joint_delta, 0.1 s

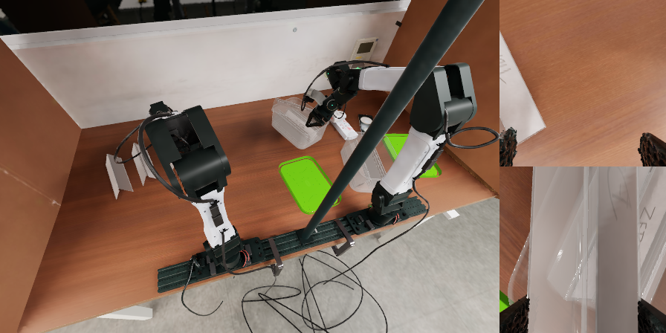R joints 2 99 74 -43 -17 -36, 399 -182 130, 35 32 -88, 67 -75 0, 58. L joints 16 97 64 -33 17 36, 383 304 102, 45 -18 -87, -40 -91 -2, 76. Camera -168 234 667, 59 -16 -79, -26 -96 0

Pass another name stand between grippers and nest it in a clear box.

R482488481535537598496 L531538500541455393499
